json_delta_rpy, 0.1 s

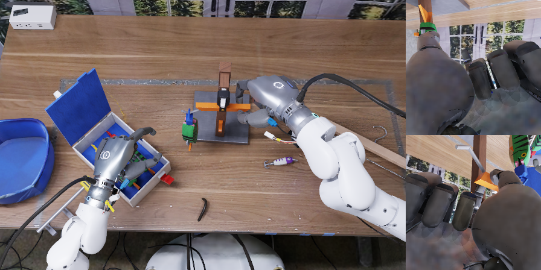R 511 -37 308, 14 32 -94, -99 6 -13, 10, tips -67 -152 222, -66 -169 224, -35 -148 128, -15 -150 123, 1 -156 118. L 484 171 153, 47 -57 -67, 88 26 39, 46, tips -61 143 222, -61 200 222, -27 155 120, -5 155 118, 13 161 109. Camera 53 51 1195, 40 -1 -92, -1 -100 0

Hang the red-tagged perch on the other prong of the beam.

{"right": {"grip": 0.00}, "left": {"position": {"x": 1.2, "y": 4.4, "z": -2.1}, "rotation": {"roll": 3.4, "pitch": 0.6, "yaw": -2.5}, "grip": 0.45}}
